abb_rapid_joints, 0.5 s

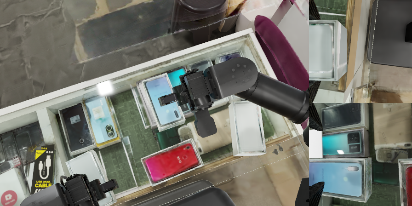R joints -42 -45 49 -108 47 -43 86, 426 -161 81, 26 1 -97, -1 100 1, 95. L joints -22 65 -56 -133 -46 -21 -83, 224 190 16, 0 0 -100, -11 99 0, 88. Camera 164 21 1052, 26 -9 -96, -34 -94 0
T_ROB_R: MoveAbsJ [-41.8,-44.5,49.4,-107.7,47.2,-43.0,85.7], vmax, fine, tool0;
T_ROB_R: g_MoveTo 94.6;
T_ROB_L: MoveAbsJ [-22.4,64.5,-56.1,-132.6,-45.6,-21.4,-82.7], vmax, fine, tool0;
T_ROB_L: g_MoveTo 87.9;

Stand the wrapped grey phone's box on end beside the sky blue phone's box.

T_ROB_R: MoveAbsJ [-41.8,-50.2,47.1,-108.6,44.7,-45.8,83.6], vmax, fine, tool0;
T_ROB_L: MoveAbsJ [-22.2,64.5,-56.1,-132.9,-45.9,-20.9,-82.9], vmax, fine, tool0;
T_ROB_L: g_MoveTo 77.6;
